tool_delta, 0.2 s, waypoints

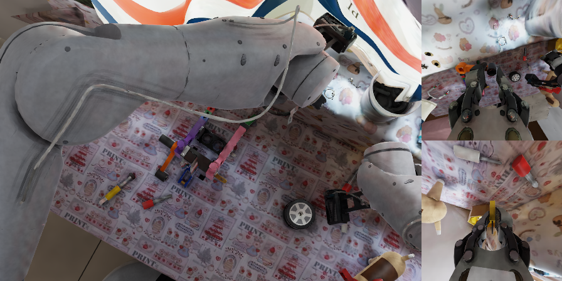R 370 970 94, 32 94 -8, -6 10 99, 11. L 174 817 282, 25 95 17, 73 -7 -68, 19. Camera 1030, 0 97 23, 100 0 0

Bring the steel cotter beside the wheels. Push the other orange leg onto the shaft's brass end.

R502498496501508495489 L481500486494505508481
